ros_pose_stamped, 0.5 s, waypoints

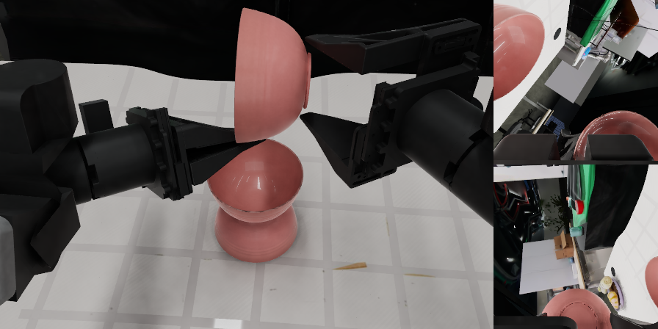R 362 -19 285, 90 42 -16, -18 1 -98, 74. L 343 37 239, 46 -87 -19, 54 10 84, 3. Camera 53 40 544, 65 1 -76, -2 -100 -3
right_pose: {position: {x: 0.3618, y: -0.0194, z: 0.2848}, orientation: {x: -0.623, y: 0.436, z: -0.326, w: 0.562}}
right_gripper: {position: 0.0738}
left_pose: {position: {x: 0.3428, y: 0.0372, z: 0.2394}, orientation: {x: 0.670, y: 0.383, z: -0.019, w: 0.636}}
left_gripper: {position: 0.0026}

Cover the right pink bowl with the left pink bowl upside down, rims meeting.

right_pose: {position: {x: 0.3599, y: -0.0171, z: 0.2882}, orientation: {x: -0.618, y: 0.437, z: -0.326, w: 0.567}}
right_gripper: {position: 0.0740}
left_pose: {position: {x: 0.3429, y: 0.0372, z: 0.2395}, orientation: {x: 0.669, y: 0.384, z: -0.021, w: 0.635}}
left_gripper: {position: 0.0000}
